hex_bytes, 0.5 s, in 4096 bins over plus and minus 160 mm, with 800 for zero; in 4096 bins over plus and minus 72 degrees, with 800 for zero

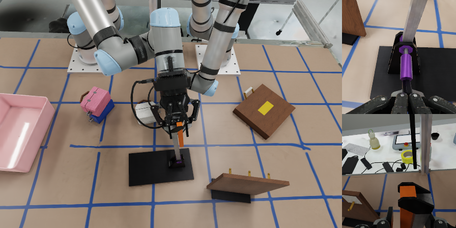R 52 494 222, 17 63 -76, -98 14 -10, 44. L 65 747 306, 10 64 -76, -99 0 -12, 0. Camera 838, 5 86 50, 100 -6 0

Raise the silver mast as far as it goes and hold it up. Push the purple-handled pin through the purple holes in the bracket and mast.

80080080080080080081B81F7FE82D800800800FF7
